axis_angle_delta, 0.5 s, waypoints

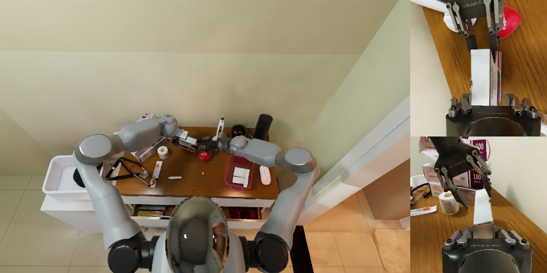R 607 48 67, 33 82 -47, 93 -37 0, 35. L 623 116 83, 36 -15 -92, -85 35 -39, 60. Camera -94 -10 1179, 56 -1 -83, 1 -100 1

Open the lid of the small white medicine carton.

right position: 0.2 -0.2 -0.1; rotation: -0.61 -0.09 -0.79 0.3; gripper: 0.0
left position: -0.8 0.1 0.6; rotation: -0.39 -0.92 0.01 14.4; gripper: 5.8
